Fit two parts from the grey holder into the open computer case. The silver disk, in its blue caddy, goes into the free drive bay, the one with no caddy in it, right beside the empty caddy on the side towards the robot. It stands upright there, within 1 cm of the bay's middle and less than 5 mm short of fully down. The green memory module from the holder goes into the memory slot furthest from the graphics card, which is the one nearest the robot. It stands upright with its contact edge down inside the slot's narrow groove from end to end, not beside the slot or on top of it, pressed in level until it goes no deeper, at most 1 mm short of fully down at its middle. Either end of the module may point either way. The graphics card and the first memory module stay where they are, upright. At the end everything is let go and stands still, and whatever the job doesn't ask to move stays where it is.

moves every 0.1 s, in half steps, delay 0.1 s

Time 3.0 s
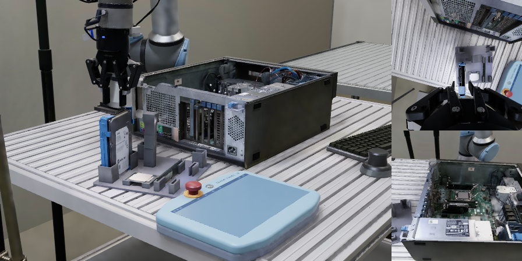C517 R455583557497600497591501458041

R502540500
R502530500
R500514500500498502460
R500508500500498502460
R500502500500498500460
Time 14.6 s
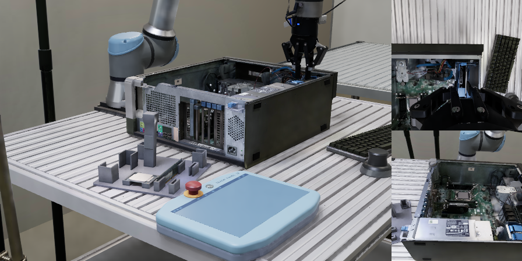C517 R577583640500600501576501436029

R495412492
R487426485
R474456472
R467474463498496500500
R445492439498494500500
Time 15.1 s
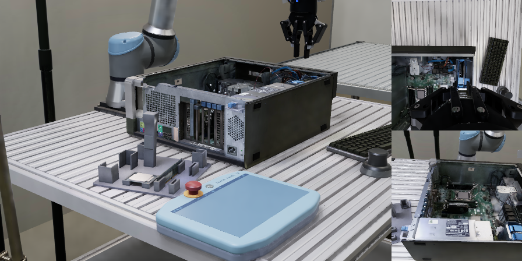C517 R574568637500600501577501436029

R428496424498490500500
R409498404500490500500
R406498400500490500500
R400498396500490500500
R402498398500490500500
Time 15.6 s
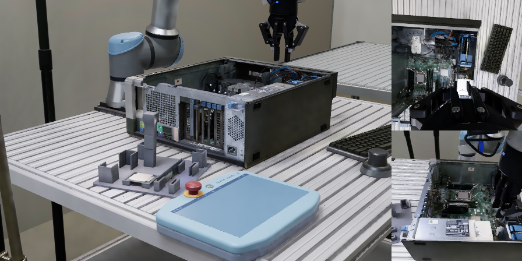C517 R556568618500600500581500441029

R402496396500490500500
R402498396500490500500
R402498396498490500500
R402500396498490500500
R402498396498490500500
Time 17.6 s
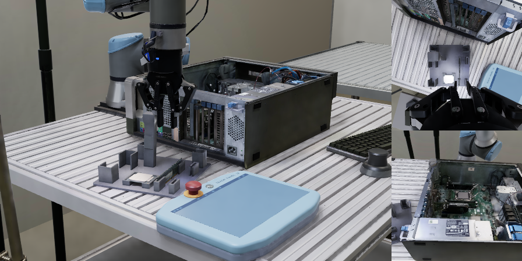C517 R485593543500600500593500464029

R500562500
R500542502
R500518500
R500508500
hold
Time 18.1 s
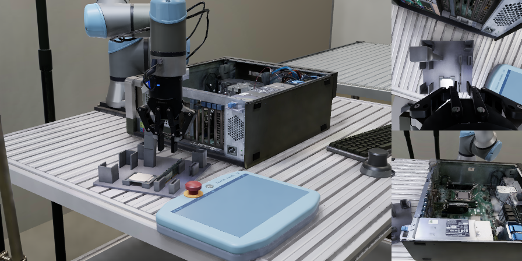C517 R485604543500600500593500464029

hold
hold
R502510506500500500487
R503520510500500500487
R505540518500500500488
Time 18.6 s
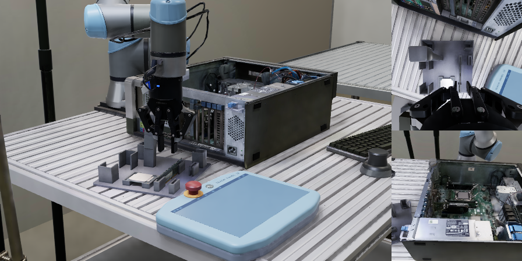C517 R485605543500600500593500464023

R508548521
R507554519
R505548510
R502538504
R502530502
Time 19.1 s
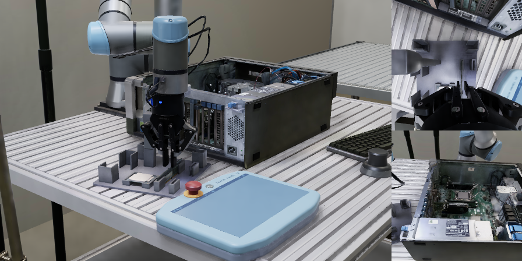C517 R486615546500600500593500464016

R502518500502502500483
R502510500502502500482
R502502500500500500483
hold
hold
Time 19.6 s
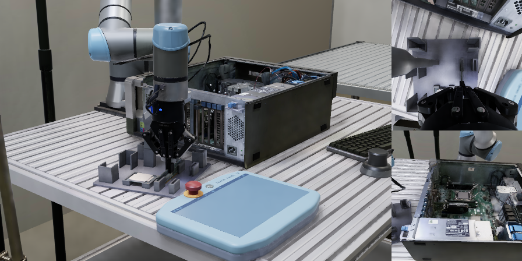C517 R486618546500600500593500463002

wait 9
R502488502
R502476502
R500450502
R500432498
R500402498
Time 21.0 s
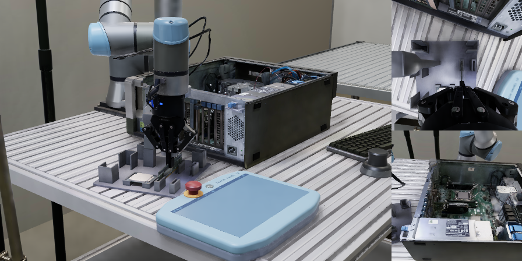C517 R486613547500600500593500463002

R500386496
R500364498
R500358498
R500358506
R501366512
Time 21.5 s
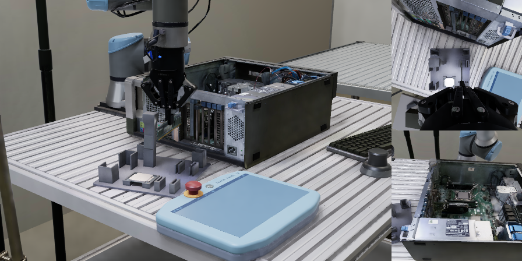C517 R486586547500600500593500464002

R502396530
R503422542500502502497
R504454571502508504497
R505466589505512508497
R507484619505514508497
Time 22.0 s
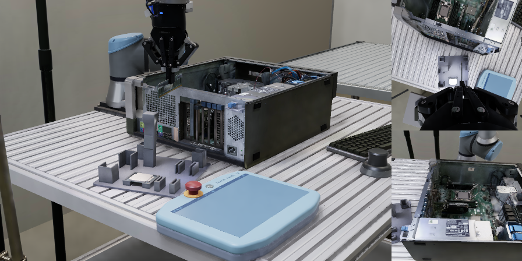C517 R487567556499600501592502461002

R506492631505514508497
R507500643503514508497
R507498639503512508497
R509500643505512508497
R507498641505512508497
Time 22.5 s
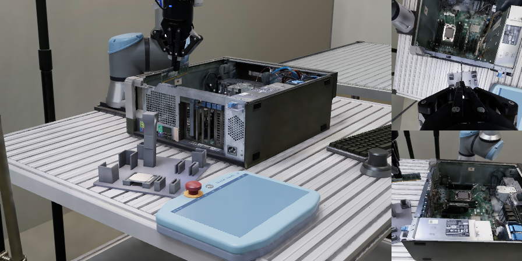C517 R489567587492600506587509452002

R507500641505514510497
R507500641503514510497
R507500643505514508497
R507500643505514508497
R507500635505512508497
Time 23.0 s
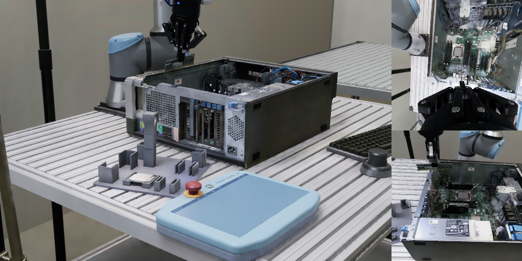C517 R490567619486598511581518444002

R506500627503512508497
R502506600503510508497
R499514582503510508497
R495538564509506513497
R489556559513504517497
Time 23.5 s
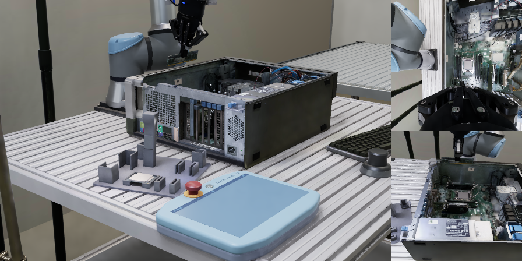C517 R491569644481597516574525438002

R482580545518502522497
R477592532520502524497
R478590518518502524497
R481580515516502521497
R487564511511502515497
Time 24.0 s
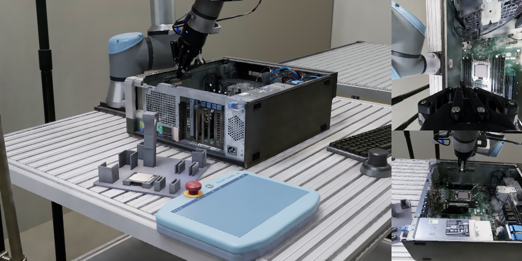C517 R487587652465589529567545442002

R489558509507502509497
R491558507
R492564505
R492568505
R492566505
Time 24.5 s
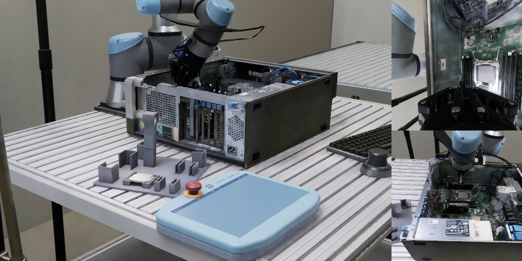C517 R485601654461586533564551443002

R494552506
R494536504
R498516500
R498506500
hold
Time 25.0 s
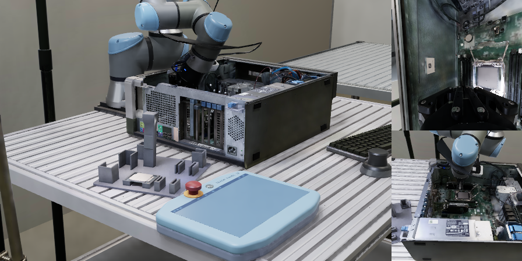C517 R484610655461586533564551443002

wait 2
R498504500
R496506500
R496510502
R496510502
R496510504
R496510504
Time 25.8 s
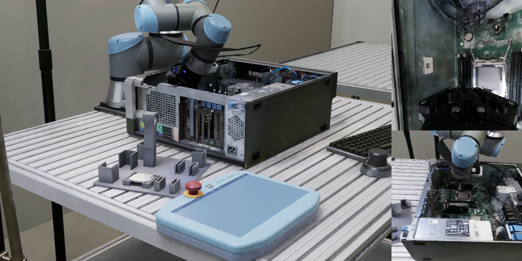C517 R483612655461586533564551443002

R496506502
R498504500
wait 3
R498500500500498500497
R498500502
hold
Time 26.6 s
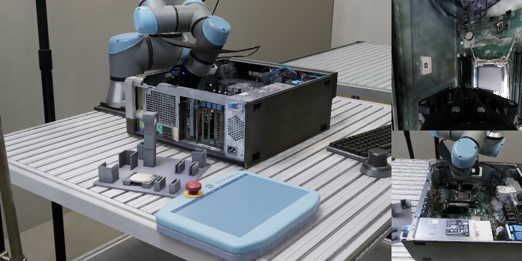C517 R483613656461586533564551443002

hold
hold
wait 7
R502500500500500498514
R502500500500500498506
R500500500500500500506
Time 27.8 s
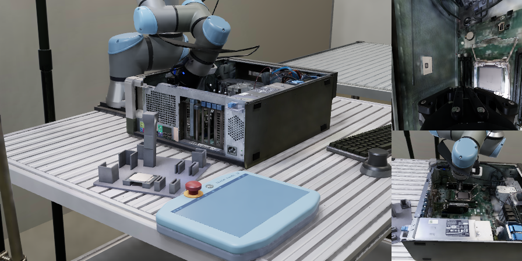C517 R483613656461586533565551444008

R498500500500500500495
hold
hold
hold
hold
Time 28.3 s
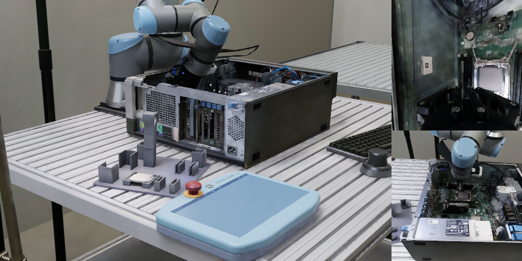C517 R483613656461586533565551444008

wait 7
R500502502
R498502502
R496502504
R496500504
R494498504
R494496504
R494494506
